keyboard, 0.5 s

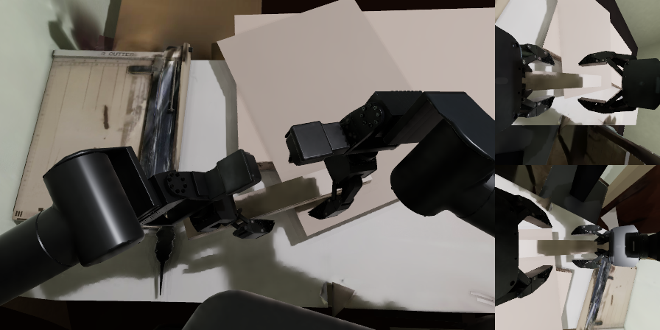R 94 700 219, -40 91 -13, -30 0 95, 65. L 27 724 201, 62 76 20, 30 0 -95, 45. Camera 838, 0 94 35, 100 0 0

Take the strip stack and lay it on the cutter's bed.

R> d36 r23 s8 i8 e1 L> a52 f2 w20 q10 x15
